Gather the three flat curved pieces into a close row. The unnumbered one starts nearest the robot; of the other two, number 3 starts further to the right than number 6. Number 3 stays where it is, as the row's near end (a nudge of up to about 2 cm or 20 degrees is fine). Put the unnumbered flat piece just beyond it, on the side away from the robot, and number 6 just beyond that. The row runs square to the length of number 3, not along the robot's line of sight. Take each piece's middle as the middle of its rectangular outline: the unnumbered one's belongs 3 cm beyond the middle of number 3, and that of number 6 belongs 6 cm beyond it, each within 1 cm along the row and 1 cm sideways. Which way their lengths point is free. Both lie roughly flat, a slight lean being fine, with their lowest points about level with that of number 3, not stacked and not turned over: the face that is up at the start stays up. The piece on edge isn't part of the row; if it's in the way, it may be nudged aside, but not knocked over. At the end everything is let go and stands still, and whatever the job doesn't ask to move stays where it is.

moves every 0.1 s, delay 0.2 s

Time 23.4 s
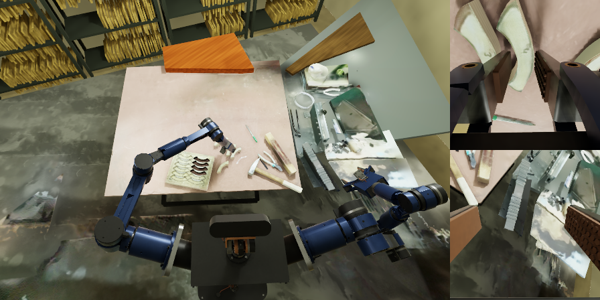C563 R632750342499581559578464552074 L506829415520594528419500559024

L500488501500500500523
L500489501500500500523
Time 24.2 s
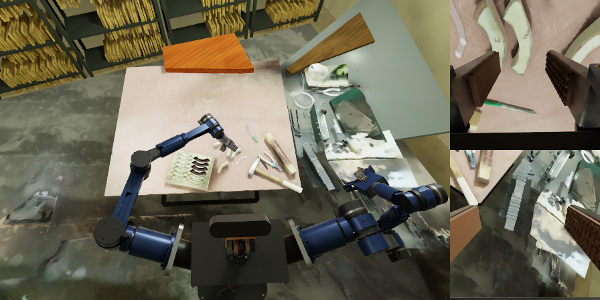C563 R632750342499581559578464552074 L507821414520594527420500560045

hold
hold
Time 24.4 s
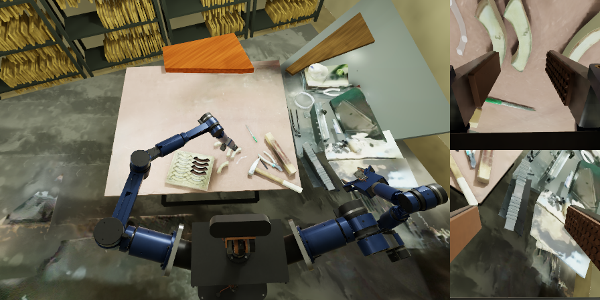C563 R632750342499581559578464552074 L507820414520594527420500560045

hold
L499500497
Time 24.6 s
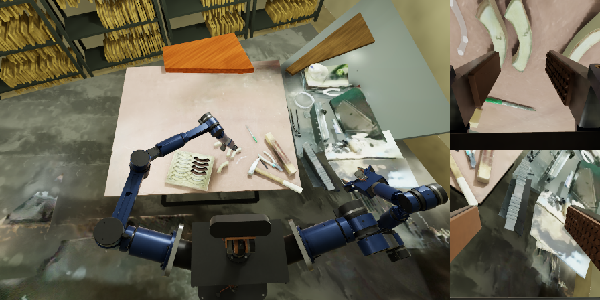C563 R632750342499581559578464552074 L507820414520594527420500560045

L495502489500498500500
L489503480499497501500
L484503472499497501500
